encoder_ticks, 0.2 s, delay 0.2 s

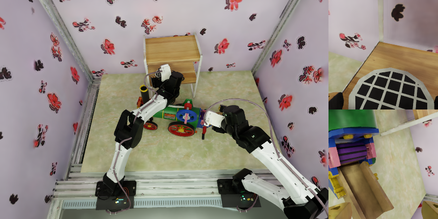R joints 30 54 55 -40 16 -54, 277 -199 239, 77 13 -62, 63 -30 72, 60. L joints -37 128 107 -3 -54 -20, 557 69 221, 91 35 -24, 36 -93 0, 80. Camera -129 44 961, 53 1 -85, -1 -100 -2
2388,2668,2670,1593,2227,1438,60,1623,3501,3266,2015,1430,1817,80

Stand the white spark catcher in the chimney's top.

2388,2668,2670,1593,2227,1438,61,1621,3499,3259,2015,1434,1820,80
